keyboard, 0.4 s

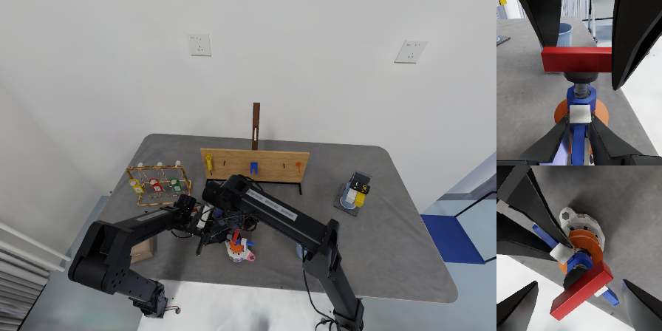R -34 672 302, 0 100 0, 86 0 52, 68. L -66 719 310, 94 30 -19, -20 1 -98, 16. Camera 845, 1 75 67, 100 -1 0

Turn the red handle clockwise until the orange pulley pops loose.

R> d1 f1 w1 q35 x1 L> x16
